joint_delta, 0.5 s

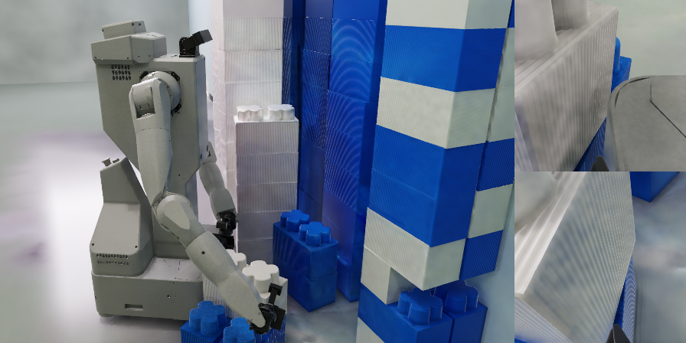R joints -16 -36 17 32 -13 33 86, 453 -438 262, 10 86 -51, 97 -20 -16, 0. L joints 2 31 -65 -83 10 -19 32, 201 -109 285, -8 -96 -26, -100 7 4, 0. Camera 532 -1753 1268, -9 93 -34, 100 10 0

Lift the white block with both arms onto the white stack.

R468535503459491523537500 L543434464526404576478500
